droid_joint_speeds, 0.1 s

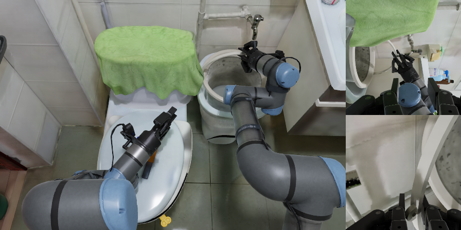R joints -94 -135 -73 -6 112 89, 904 -323 626, 79 32 -52, -56 4 -83, 21. L joints -87 -117 -130 68 52 -91, 568 -38 679, 82 -58 0, -1 0 100, 40. Camera 113 -49 1523, 47 1 -88, 2 -100 0

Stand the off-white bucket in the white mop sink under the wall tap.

[0.00, -0.01, 0.00, 0.02, 0.00, 0.01, 1.00, 0.00, 0.00, 0.00, 0.00, 0.00, 0.00, 0.54]
